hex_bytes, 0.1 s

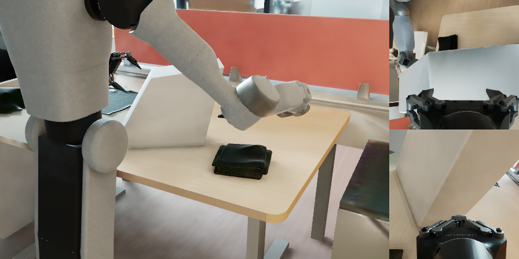R 83 500 1343, -73 40 55, 45 -33 83, 0. L -217 380 1379, 78 55 -32, -55 83 8, 102. Camera 594, 0 38 93, 100 1 0

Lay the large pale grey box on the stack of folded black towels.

7E38078348237F17DFFFF82782582C80F7E4816000
